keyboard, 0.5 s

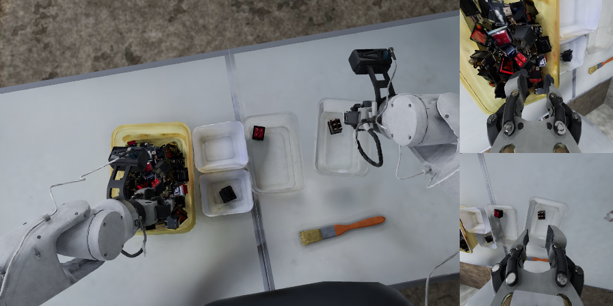R 246 941 292, -23 92 33, 97 19 13, 35. L -135 992 127, 35 88 32, 94 -34 -8, 30. Camera 1078, 0 97 22, 100 0 0

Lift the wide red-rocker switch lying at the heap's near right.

L> d1 f2 w1 x21
